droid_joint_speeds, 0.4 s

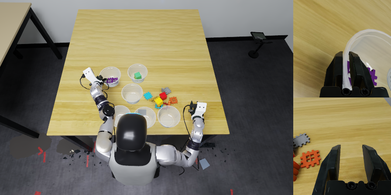R joints -11 -40 -36 -16 37 46 14, 330 -334 132, 96 -5 -27, -6 -100 -1, 30. L joints -92 16 78 48 43 44 -12, 492 270 126, 84 12 -53, 37 -84 39, 9. Camera -119 -49 1028, 46 1 -89, 4 -100 1

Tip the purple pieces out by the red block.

[0.00, 0.00, 0.00, 0.00, 0.00, 0.00, 0.00, 0.63, -0.03, -0.01, -0.06, -0.05, 0.05, 0.08, -0.07, 0.96]
